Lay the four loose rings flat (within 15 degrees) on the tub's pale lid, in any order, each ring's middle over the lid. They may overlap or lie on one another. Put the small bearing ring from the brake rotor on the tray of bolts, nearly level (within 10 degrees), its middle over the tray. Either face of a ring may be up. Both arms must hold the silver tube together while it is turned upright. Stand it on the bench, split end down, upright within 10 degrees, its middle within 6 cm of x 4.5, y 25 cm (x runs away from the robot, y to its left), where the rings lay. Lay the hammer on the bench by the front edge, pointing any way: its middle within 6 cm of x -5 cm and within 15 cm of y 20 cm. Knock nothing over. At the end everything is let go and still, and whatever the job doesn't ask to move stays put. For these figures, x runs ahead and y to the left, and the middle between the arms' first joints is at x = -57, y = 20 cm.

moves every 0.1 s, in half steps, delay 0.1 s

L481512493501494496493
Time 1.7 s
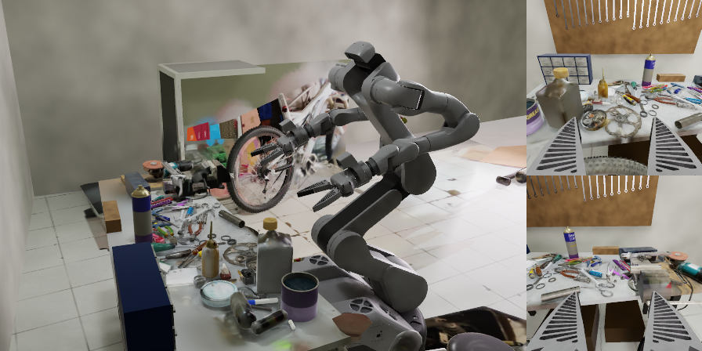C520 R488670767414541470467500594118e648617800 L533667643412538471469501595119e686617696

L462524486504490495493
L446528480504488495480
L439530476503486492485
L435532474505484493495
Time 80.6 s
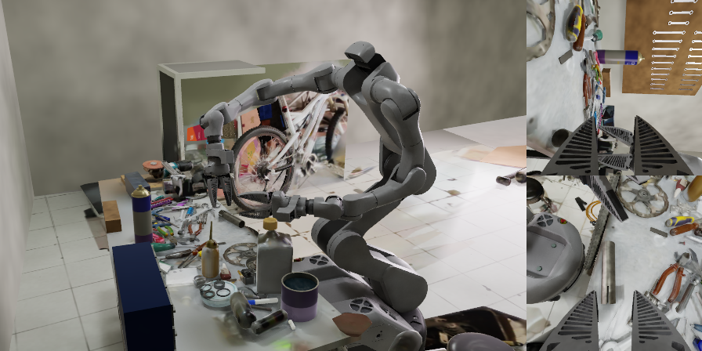C520 R457701709509592463424483438061e504615808 L476686679403505526495400499063e639661681

R504506501 L501500503
hold
hold
hold
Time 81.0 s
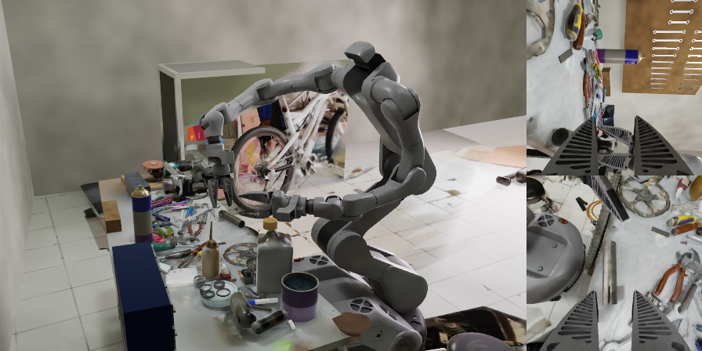C520 R457702709510592463424483438061e504615808 L476686680404505526495400499063e639661681

hold
hold
R510514495501498498494
R519530490501498498494
R521540489500498500492
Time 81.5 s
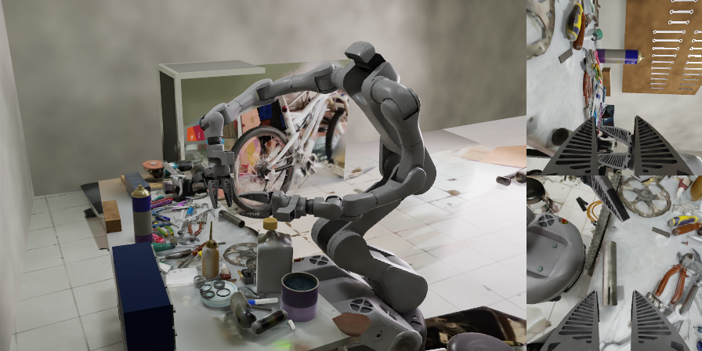C520 R458703708510592463424483437057e504616808 L476686680404505526495400499063e639661681

R517542494500498500495
R511534498
R506526502
R503516503e498496499
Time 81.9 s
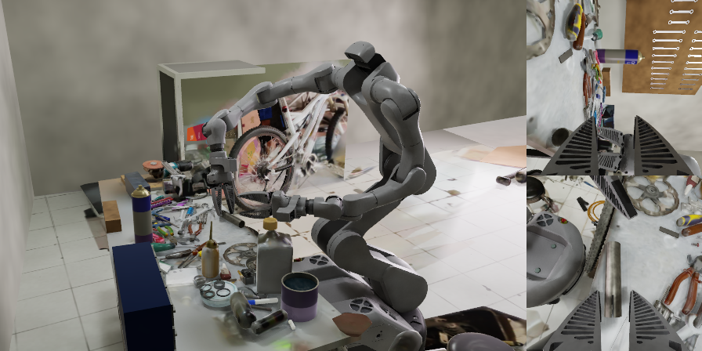C520 R461709706511592463424483437051e505618807 L476686679404505526495400499063e639661680

R501510503e496492499
R494496498500500500494
R496496499500500500494
R502500501500500500488
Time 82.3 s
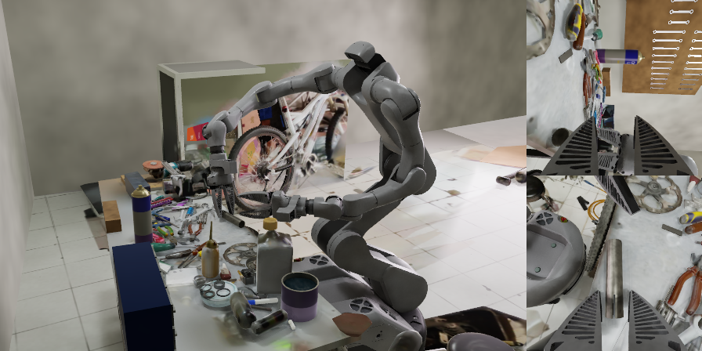C520 R460711707511592463424484437046e504618806 L476686679404505526495400499063e639661680

R504502501500500500488
R501502503500500500488
R499502502500500500488
R499502502500500500488
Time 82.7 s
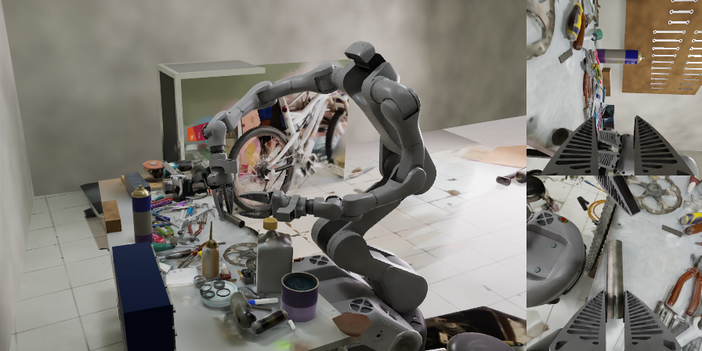C520 R461710707511592463425483436029e504617807 L476686679404505526495400499063e639661680

R499502502500500500489
R499502502500500500494
R501502503500500500494
R499482496500508500494
